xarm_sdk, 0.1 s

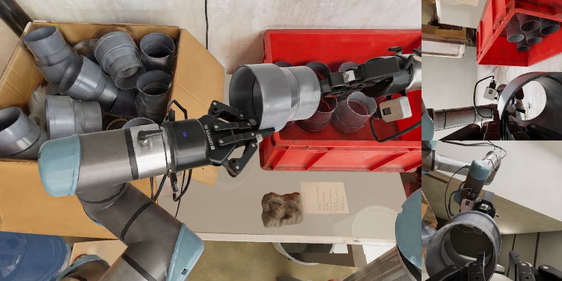R 445 -76 523, -32 92 24, -25 -33 91, 36. L 359 32 507, 32 -92 -24, 95 32 3, 6. Camera 169 111 890, 40 3 -91, 3 -100 -2
right.set_servo_cartesian([444.8, -76.0, 523.2, 75.0, 19.5, -166.0])
right.set_gripper_position(345)
left.set_servo_cartesian([359.4, 32.5, 507.2, 171.9, 76.0, 100.7])
left.set_gripper_position(58)

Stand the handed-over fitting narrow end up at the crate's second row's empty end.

right.set_servo_cartesian([435.7, -49.9, 530.1, 75.5, 19.8, -165.8])
right.set_gripper_position(0)
left.set_servo_cartesian([359.3, 32.3, 507.3, 171.8, 76.0, 100.5])
left.set_gripper_position(3)
